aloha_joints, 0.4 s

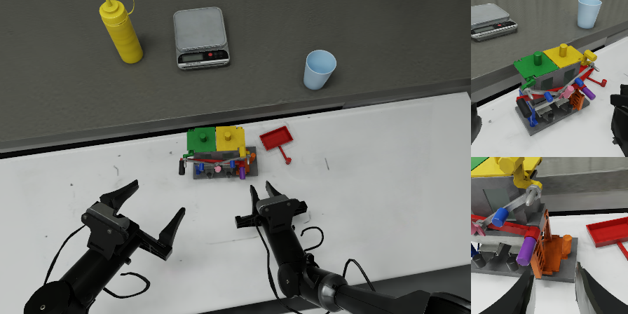R joints 49 101 -36 55 -48 -19, 354 -86 105, 91 14 -38, 10 -99 -12, 29. L joints -15 67 -38 82 -25 -73, 321 127 240, 73 -58 -36, -62 -79 0, 98. Camera 161 1 794, 38 -5 -92, -14 -99 0
[-0.257, 1.175, -0.659, 1.426, -0.429, -1.281, 0.99, 0.859, 1.760, -0.624, 0.954, -0.844, -0.330, 0.29]

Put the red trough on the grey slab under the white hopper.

[-0.257, 1.175, -0.659, 1.426, -0.429, -1.281, 0.99, 0.605, 1.793, -0.500, 0.516, -0.891, -0.133, 0.42]
